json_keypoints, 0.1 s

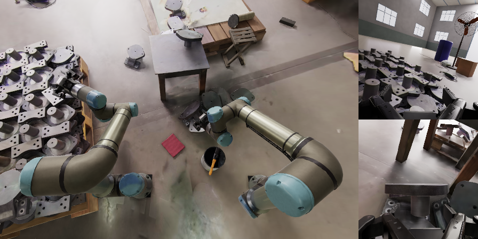R 420 8 156, 70 33 -64, 61 -74 29, 76. L 490 769 444, 48 87 -11, 87 -45 20, 88. Camera -25 115 1107, 41 2 -91, 2 -100 -2
{"right": {"points": [336.1, -31.5, 231.8, 390.9, 43.4, 141.8, 449.2, -28.2, 169.3]}, "left": {"points": [432.6, 665.0, 457.1, 536.8, 745.1, 454.4, 443.3, 793.8, 432.7]}}

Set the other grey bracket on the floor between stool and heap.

{"right": {"points": [348.6, -27.1, 220.1, 403.1, 48.2, 129.9, 462.1, -23.9, 157.8]}, "left": {"points": [432.7, 664.9, 457.1, 536.9, 745.2, 454.4, 443.4, 793.7, 432.7]}}
